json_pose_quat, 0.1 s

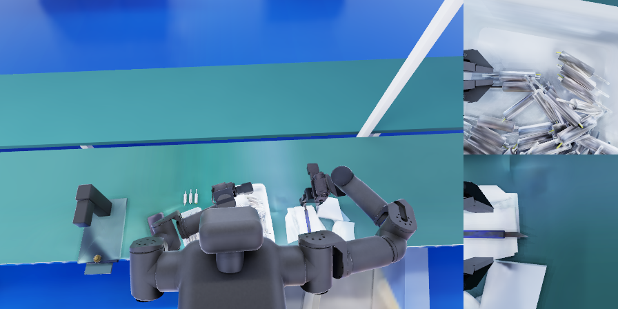R 331 -369 94, 0 1 -100, 0 -100 -1, 58. L 355 10 33, 1 -7 -100, -97 -24 0, 9. Camera -119 -12 1290, 52 0 -85, -4 -100 -2
{"right": {"position": [0.331, -0.369, 0.094], "rotation": [0.003, -1.000, -0.001, 0.000], "gripper": 0.058}, "left": {"position": [0.355, 0.010, 0.033], "rotation": [0.023, 0.785, -0.618, 0.026], "gripper": 0.009}}

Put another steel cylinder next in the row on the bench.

{"left": {"position": [0.358, 0.010, 0.029], "rotation": [0.021, 0.787, -0.615, 0.028]}}
